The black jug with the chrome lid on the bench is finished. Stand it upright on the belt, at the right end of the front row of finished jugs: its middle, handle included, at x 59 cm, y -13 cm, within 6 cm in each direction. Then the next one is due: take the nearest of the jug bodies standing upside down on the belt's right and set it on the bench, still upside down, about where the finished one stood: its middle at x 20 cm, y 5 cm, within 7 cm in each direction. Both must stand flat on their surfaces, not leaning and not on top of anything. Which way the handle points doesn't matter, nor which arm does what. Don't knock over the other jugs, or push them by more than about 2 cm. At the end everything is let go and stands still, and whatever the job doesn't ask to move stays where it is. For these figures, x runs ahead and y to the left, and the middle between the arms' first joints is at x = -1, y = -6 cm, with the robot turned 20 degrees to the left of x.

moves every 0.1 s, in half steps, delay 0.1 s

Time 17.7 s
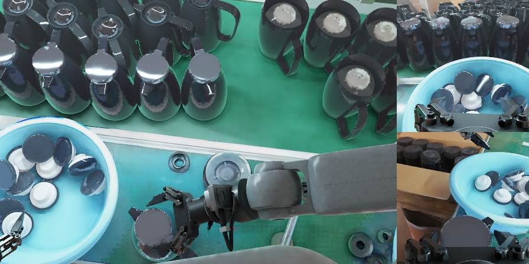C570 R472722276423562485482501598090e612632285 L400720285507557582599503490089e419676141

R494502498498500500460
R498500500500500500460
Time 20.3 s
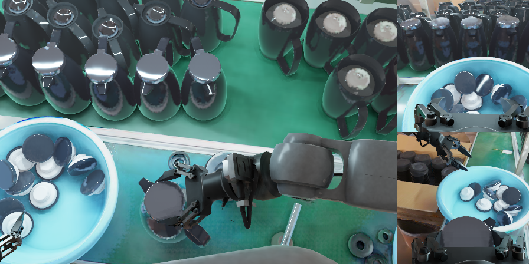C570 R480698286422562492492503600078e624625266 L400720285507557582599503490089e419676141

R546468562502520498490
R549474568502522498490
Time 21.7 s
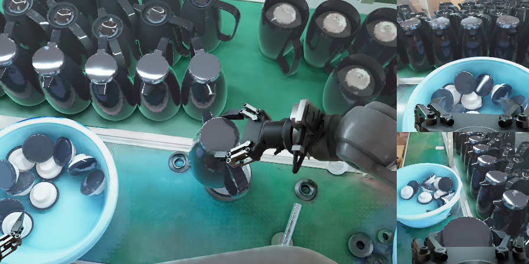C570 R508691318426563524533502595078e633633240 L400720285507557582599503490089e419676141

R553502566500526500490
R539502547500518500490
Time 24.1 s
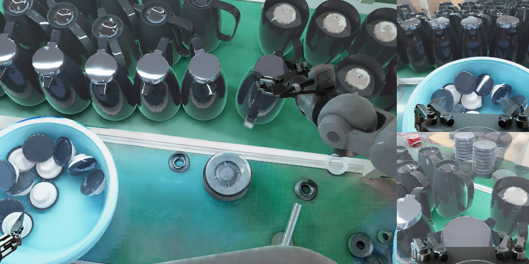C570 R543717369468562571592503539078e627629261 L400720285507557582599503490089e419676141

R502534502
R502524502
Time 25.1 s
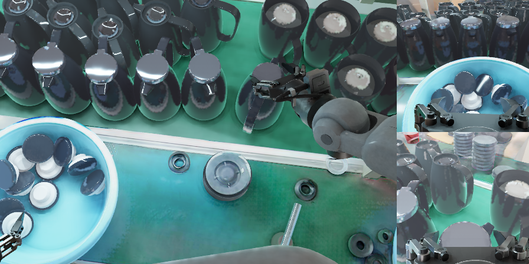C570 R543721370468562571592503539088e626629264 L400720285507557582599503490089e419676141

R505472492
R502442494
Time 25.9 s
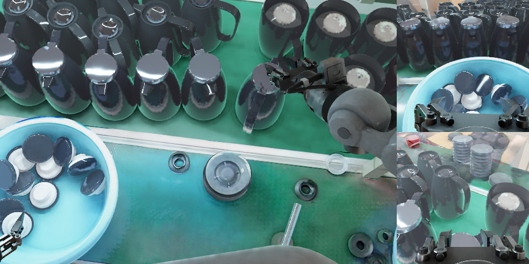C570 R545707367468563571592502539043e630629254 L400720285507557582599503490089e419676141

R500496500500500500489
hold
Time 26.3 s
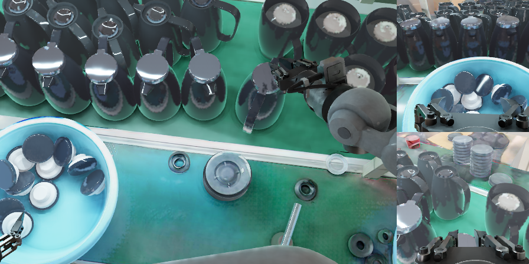C570 R545706367468562571592502539027e630629254 L400720285507557582599503490089e419676141

hold
R502500502e500500500
R508500507500504500500e500504502
R515500515500510500500e498506506
R525502520500516500500e497510510
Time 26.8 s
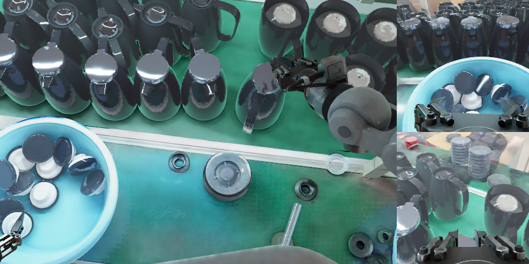C570 R547705369471562573593502536027e630629254 L400720285507557582599503490089e419676141

R528502522500518500500e495514512
R534506523500522500500e495518512
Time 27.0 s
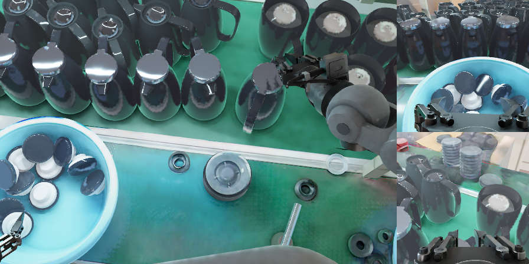C570 R550705371475562574595502531027e629630255 L400720285507557582599503490089e419676141

R540510523498526500500e495522514
R545516517496528502500e495526514
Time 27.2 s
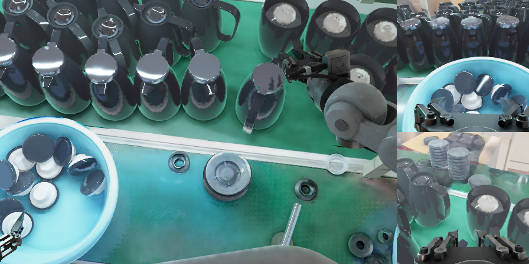C570 R554705373481562576597501523027e629632256 L400720285507557582599503490089e419676141

R549518512494530502500e495530510
R554526502492532501500e495532508
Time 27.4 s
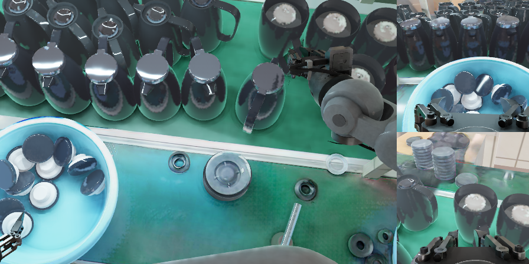C570 R561706375492563577600502509027e628635257 L400720285507557582599503490089e419676141

R556530496492532503500e496534506
R559536486490534503500e496536500
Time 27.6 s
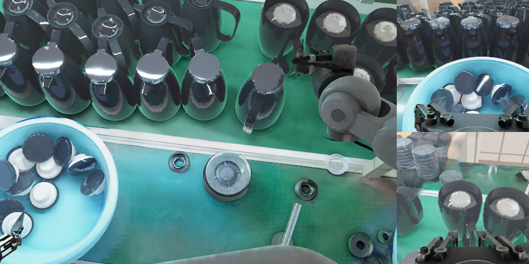C570 R567708375500565576600503497027e628638257 L400720285507557582599503490089e419676141

R564538479488534503500e496536498
R556538474488530503500e496536496
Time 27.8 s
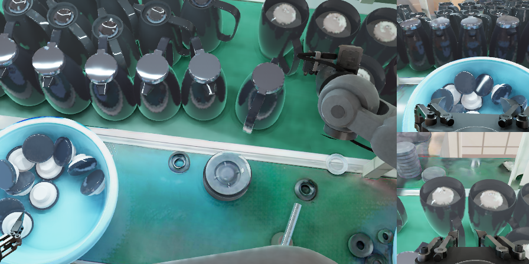C570 R573711374509568573599503484027e628642257 L400720285507557582599503490089e419676141

R556538470488528503500e499532492
R549536467488526503500e499528492
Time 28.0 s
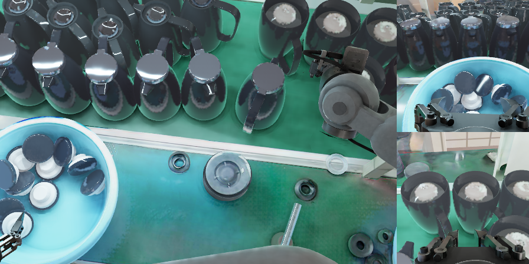C570 R579714371516571569597503474027e628645256 L400720285507557582599503490089e419676141

R542532469488522501500e499524492
R530524476492516501500e498518494
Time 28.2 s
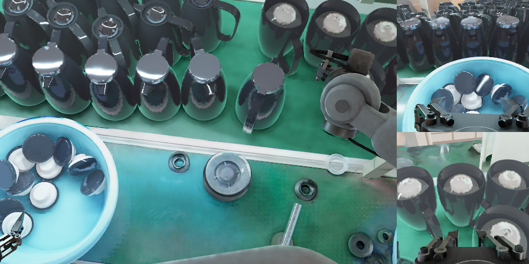C570 R584716368521574564594502466027e627647256 L400720285507557582599503490089e419676141

R517518485496508502500e500512494
R507510492e500506496
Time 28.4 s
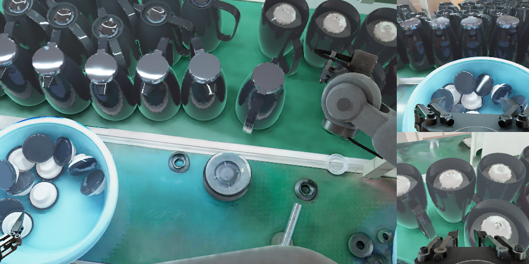C570 R586718366523575563593503463027e627648255 L400720285507557582599503490089e419676141

R502506496
R500504498
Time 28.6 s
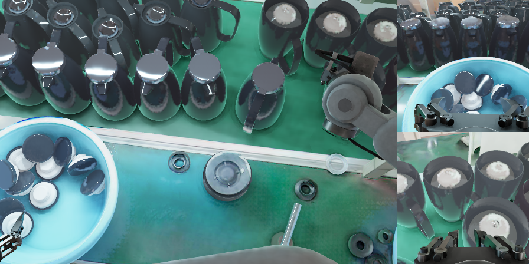C570 R586718366523575562593503463027e627648255 L400720285507557582599503490089e419676141

hold
hold
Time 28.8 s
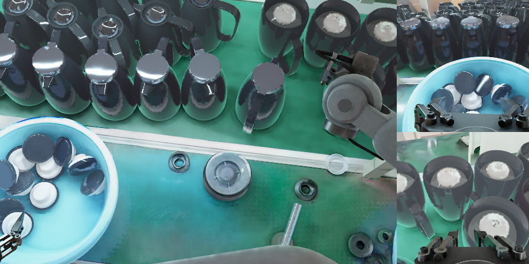C570 R586718366523575562593502463027e628648255 L400720285507557582599503490089e419676141

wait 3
R505514514
R512528527498502500500
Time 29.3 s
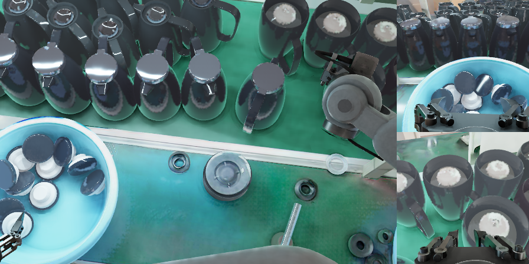C570 R587719367523575563593503463027e627649255 L400720285507557582599503490089e419676141

R516546533
R513552539
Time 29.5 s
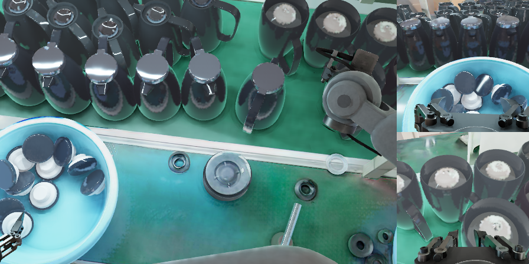C570 R588723370523575562593502462027e626651257 L400720285507557582599503490089e419676141

R511550535
R512546527
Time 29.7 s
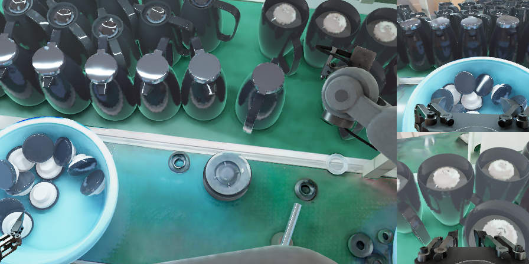C570 R590727374523575562592502462027e625654259 L400720285507557582599503490089e419676141

R507536521
R507530515
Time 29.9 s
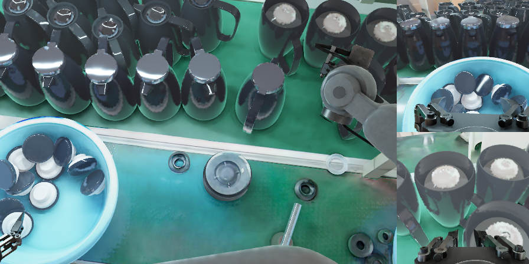C570 R591730376523575562592502462027e624655260 L400720285507557582599503490089e419676141

R501516508500498500473
R500508500500500500473
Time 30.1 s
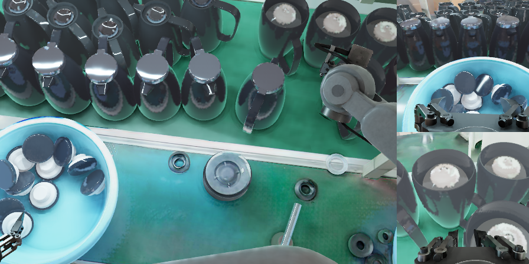C570 R591732378523575562593503462017e623657261 L400720285507557582599503490089e419676141

R500504498498500498483
R500502498498500498491
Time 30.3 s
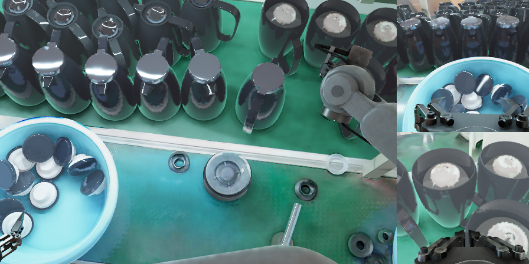C570 R591732378523575562593502462009e623657261 L400720285507557582599503490089e419676141

R500502498498500500491
R502502498500500500491
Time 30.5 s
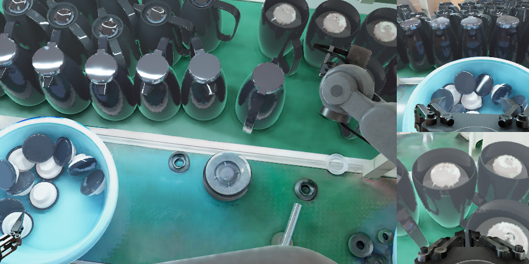C570 R591732378523575562593502462009e623657261 L400720285507557582599503490089e419676141

R500492498
R498482498
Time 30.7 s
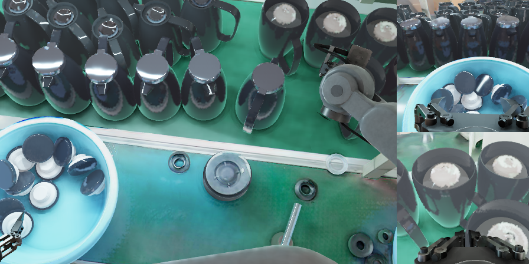C570 R591732378523575562593502462009e623657261 L400720285507557582599503490089e419676141

R492464493500496500491
R486448495502494500491
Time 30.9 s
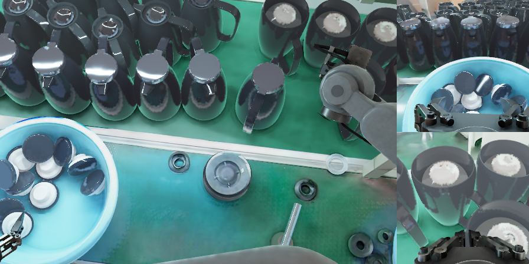C570 R590732376522577560593501463009e623656260 L400720285507557582599503490089e419676141

R482436493504494500491
R477436488504492500491
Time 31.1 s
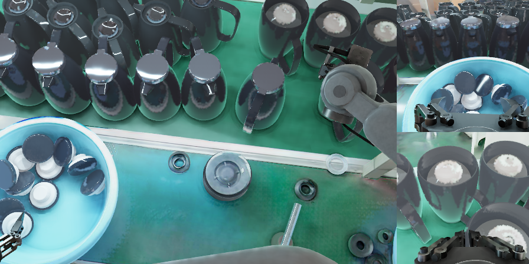C570 R588728374521577560594502465009e624654259 L400720285507557582599503490089e419676141

R486454497504494498491
R500472506
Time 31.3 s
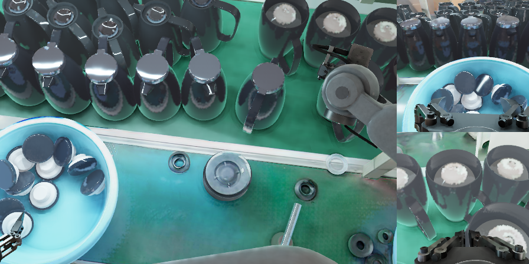C570 R586724372519577561595502468009e625652258 L400720285507557582599503490089e419676141

R505482510
R503482510
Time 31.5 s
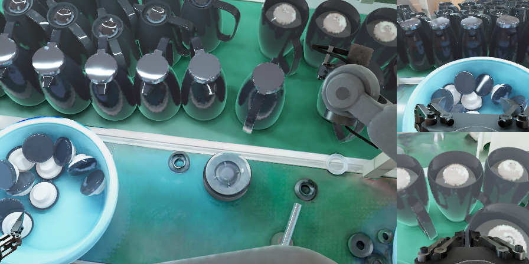C570 R586724372520577561595501468009e625652258 L400720285507557582599503490089e419676141

R503482510
R503482510
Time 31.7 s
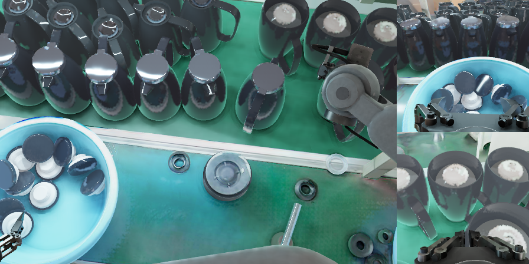C570 R586724372520577561595501468009e625652258 L400720285507557582599503490089e419676141

R504486506
R502492504
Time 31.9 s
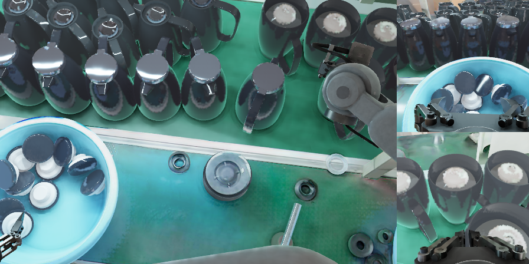C570 R586722373520576562595501468009e625652258 L400720285507557582599503490089e419676141

R502496502
hold
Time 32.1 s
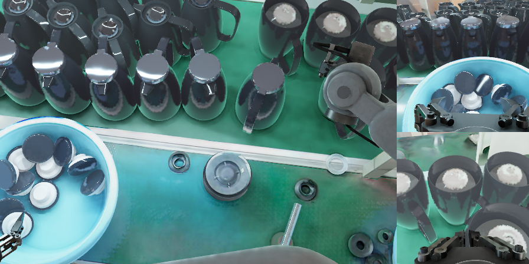C570 R586722373520576562595501468009e625652258 L400720285507557582599503490089e419676141

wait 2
R483488481502490502491
R467478461502480502491
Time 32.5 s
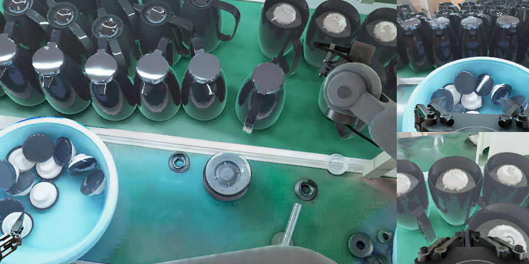C570 R585721373518575563595502470009e626650257 L400720285507557582599503490089e419676141

R462480443500474500491
R467488435500470498491
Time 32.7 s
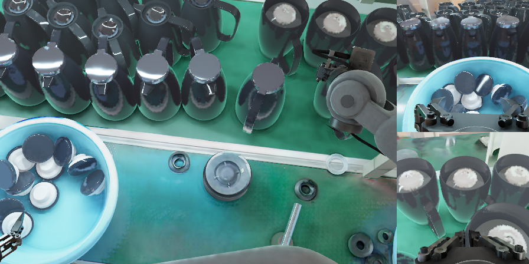C570 R580718368511575565598504480009e629646253 L400720285507557582599503490089e419676141

R478496446500476498491
R482504441498476498491
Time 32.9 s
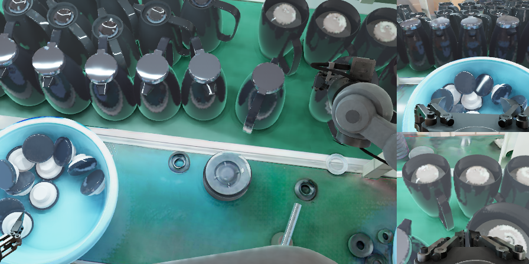C570 R576717363504574567599504489009e631640248 L400720285507557582599503490089e419676141

R475504434498470498491
R480504440496476498491
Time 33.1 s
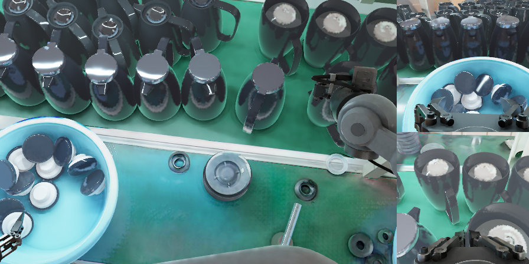C570 R573716358497574567600504500009e632635244 L400720285507557582599503490089e419676141

R486506439496478496491
R481504436498472498491
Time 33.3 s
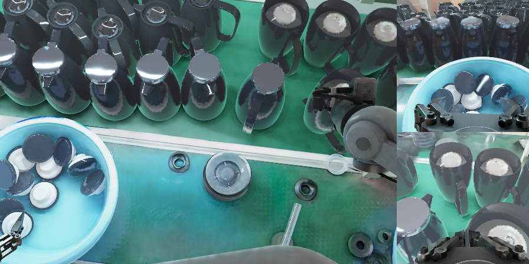C570 R571716354493574567600503506009e633630241 L400720285507557582599503490089e419676141

R482508443498476500491
R490508441498478498491
